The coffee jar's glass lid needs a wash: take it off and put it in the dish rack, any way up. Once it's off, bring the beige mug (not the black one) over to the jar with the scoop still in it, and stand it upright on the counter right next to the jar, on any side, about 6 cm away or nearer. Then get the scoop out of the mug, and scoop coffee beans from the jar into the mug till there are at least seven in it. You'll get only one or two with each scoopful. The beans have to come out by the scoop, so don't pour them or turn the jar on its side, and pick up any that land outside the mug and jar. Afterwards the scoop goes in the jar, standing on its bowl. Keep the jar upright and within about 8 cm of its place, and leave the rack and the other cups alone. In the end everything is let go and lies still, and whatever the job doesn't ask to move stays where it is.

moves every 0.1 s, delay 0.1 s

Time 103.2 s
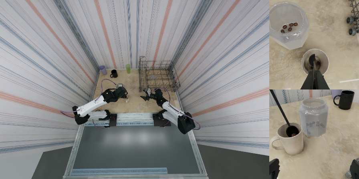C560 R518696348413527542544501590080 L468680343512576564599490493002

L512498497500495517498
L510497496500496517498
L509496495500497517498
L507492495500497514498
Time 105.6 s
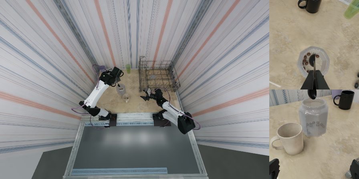C560 R518696348413527542544501590080 L451659368481576562586483548002

L506526500498474500498
L504525499499475499498
L503524498500476499498
L500525497502477497498
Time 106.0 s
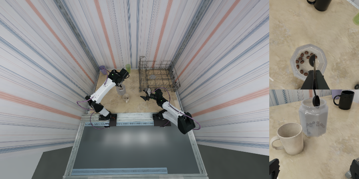C560 R518696348413527542544501590080 L455667370471577557575482563002

L497528496502479497498
L492534493502481496498
L491538493504482495498
L489536491505484495498
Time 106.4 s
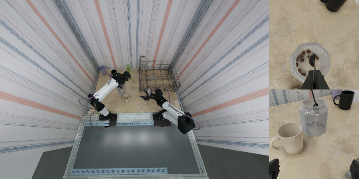C560 R518696348413527542544501590080 L454676369463577551562480576002

L487528490508485493498
L488516491507489494498
L489509491505492496498
L494503495504494498498
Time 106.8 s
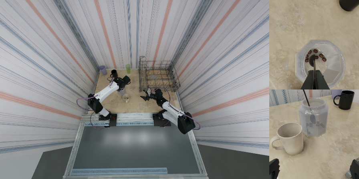C560 R518696348413527542544501590080 L450687366461578549552475582002

L495501496502496499498
L495499497502497500498
L495499496501497501498
L494499496500497501498
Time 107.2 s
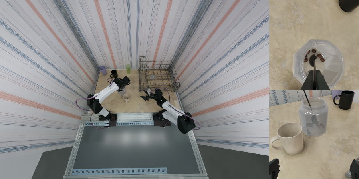C560 R518696348413527542544501590080 L451688366461577550550472582002

L494499495
L495499495
L495499495
L496500495
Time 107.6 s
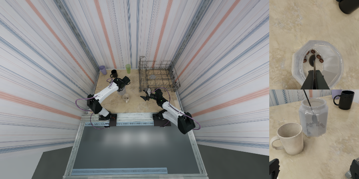C560 R518696348413527542544501590080 L450687366461577551548470582002

L496501496
L497501497
L498501498
hold
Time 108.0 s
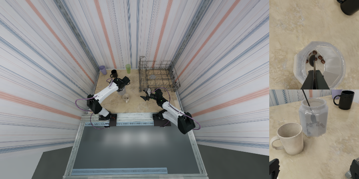C560 R518696348413527542544501590080 L450687366460577550548471583002

hold
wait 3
L500502500
L501503500499500501498
L501507500498501502498
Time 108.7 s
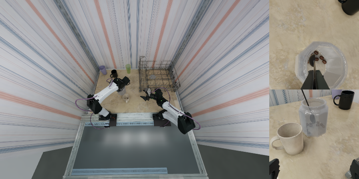C560 R518696348413527542544501590080 L449688365459577549548473583002

L502509502497501503498
L504513504496501504498
L506515506495501504498
L507517508495500504498
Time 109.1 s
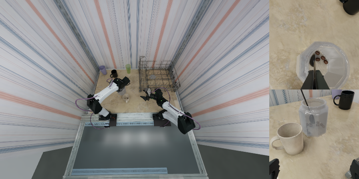C560 R518696348413527542544501590080 L449688365458577548548474584002

L508515509495500504498
L509510510497500502498
L510506512
L511504514
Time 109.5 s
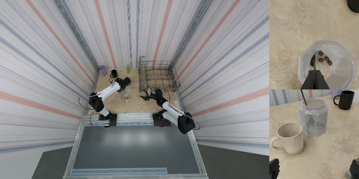C560 R518696348413527542544501590080 L450692366455577545549479584002

L512504516
L513504517
L512504517500499499498
L511504517
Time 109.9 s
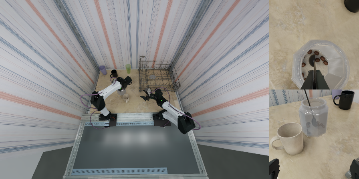C560 R518696348413527542544501590080 L452692369455577546549479584002

L511504516
L510504515
L509504513
L507504510
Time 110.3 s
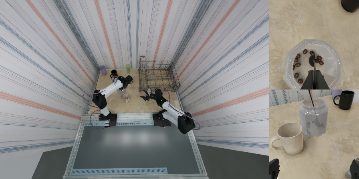C560 R518696348413527542544501590080 L454692372455577546549478585002

L506504508
L506504508
L505504508
L505504506
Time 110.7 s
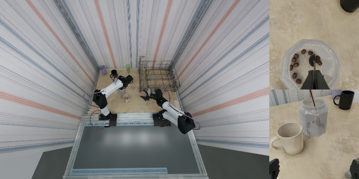C560 R518696348413527542544501590080 L454692373455577546548478585002

L503504503
L503504501
L502504500
L502504500
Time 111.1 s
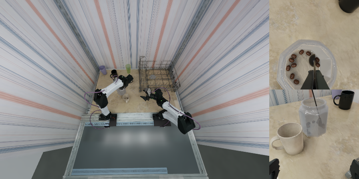C560 R518696348413527542544501590080 L455692374455576546548478585002

L502504500
L502504500
L502503500
L502503500
L502503500
L502503499
L502503499
L501502499
L501502500
L501499500500500498498
L501497500
L501495501501500498498
L501493502502500497498
L502491502503500497498
L503490501503500497498
L502488497504500496498
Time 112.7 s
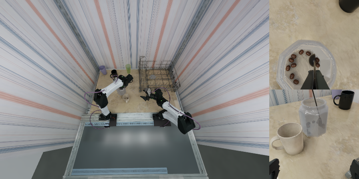C560 R518696348413527542544501590080 L455692375455577545548478585002

L502486494504501496498
L501485491505502496498
L501483488505502496498
L500483488505503495498
L500483490505503496498
L498482492506507497498
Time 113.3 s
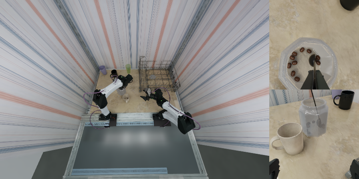C560 R518696348413527542544501590080 L455692373458579545548477585002

L497481493506511497498
L493480492506515496498
L490479492507517496498
L488479493507518495498
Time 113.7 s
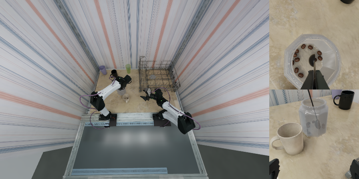C560 R518696348413527542544501590080 L454692370465580548555476580002

L486479494507518495498
L487479496507519495498
L488481496507519495498
L488482497508519496498
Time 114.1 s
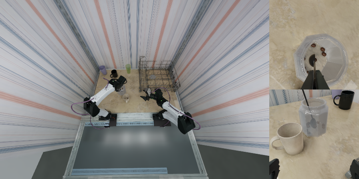C560 R518696348413527542544501590080 L449690367477582552566474571002

L488482497508519495498
L488482498509514496498
L488482498509510496498
L493484499508507498498
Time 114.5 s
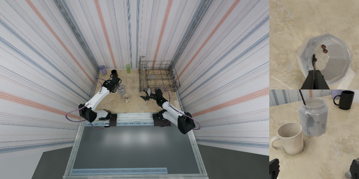C560 R518696348413527542544501590080 L444689366488582555574470560002

L496486499507504499498
L497488499507502500498
L497488499507501500498
L497488499507501500498
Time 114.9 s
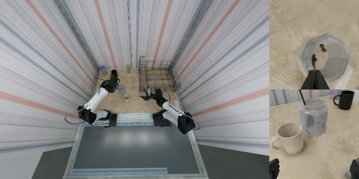C560 R518696348413527542544501590080 L444688366492582556576469557002

L496487499507500500498
L497488499506500500498
L497491501505499500498
L498495502503499501498
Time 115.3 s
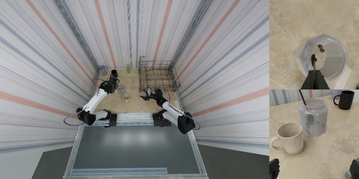C560 R518696348413527542544501590080 L443686365493580560576466555002

L498498503
L499498502
L499498502
L500499501
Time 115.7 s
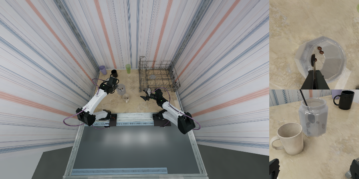C560 R518696348413527542544501590080 L443685365492579561576466555002

hold
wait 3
L501496499501501498498
L501493498502502496498
L499482497505504493498
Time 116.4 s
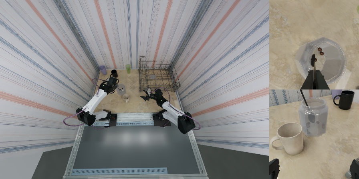C560 R518696348413527542544501590080 L442685365492579561576466555002

L498473495507506489498
L496466494508509488498
L499463494509512488498
L503461496509517490498
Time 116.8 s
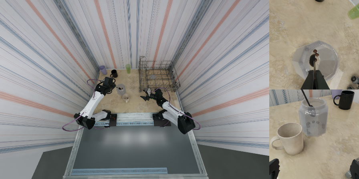C560 R518696348413527542544501590080 L438677364499574567574455550002

L505457497509522493498
L507457496508524495498
L508459494507526497498
L516472481504526497498
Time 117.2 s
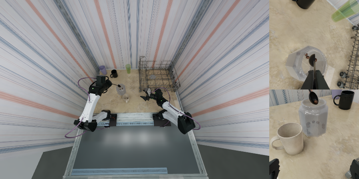C560 R518696348413527542544501590080 L435667364510568573578449537002

L522483470501526497498
L530493460500525497498
L531495457500524497498
L530504460500522498498
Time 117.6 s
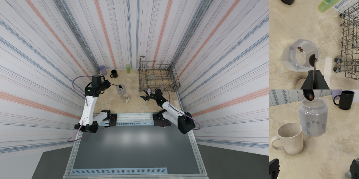C560 R518696348413527542544501590080 L438661358524565572583448519002

L531517463499521499498
L528531470497517501498
L524535475497513502498
L519532486498507506498
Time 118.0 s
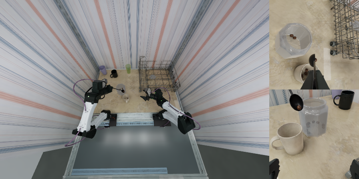C560 R518696348413527542544501590080 L447668346537566565586449502002

L515527495500502509498
L515520502502498512498
L513516504502495513498
L513509505502494514498
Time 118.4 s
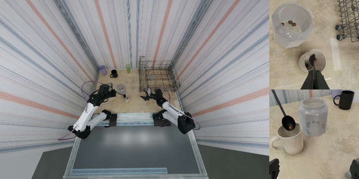C560 R518696348413527542544501590080 L453676342534570562591460495002

L514506506502493514498
L516503506501493516498
L516496504502493515498
L515492502502493515498
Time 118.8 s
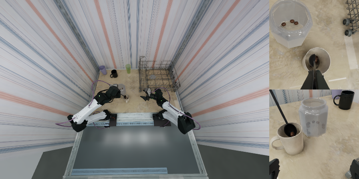C560 R518696348413527542544501590080 L461680343523575562597476493002

L513496500502494516498
L512497498501494517498
L512498497501495518498
L511498497500495518498
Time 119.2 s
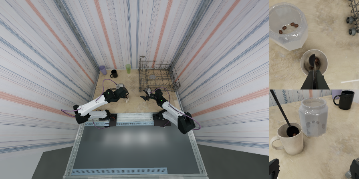C560 R518696348413527542544501590080 L469679343511576564599492492002

L509498496500495518498
L507496496500495517498
L505495495500496516498
L501491495499497513498
